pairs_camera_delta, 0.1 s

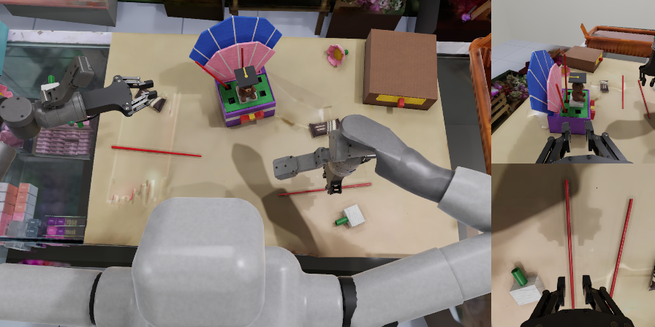R 195 42 1004, 1 30 95, -11 -95 30, 22. L -201 -157 899, 91 -28 30, 37 87 -33, 20. Camera 1040, -1 -31 -95

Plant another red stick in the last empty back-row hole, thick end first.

R: position x=+0 y=+2 z=+5 rotation rx=+0.0 ry=+0.1 rz=+0.0 grip=+1 | L: position x=+0 y=+0 z=+0 grip=+1
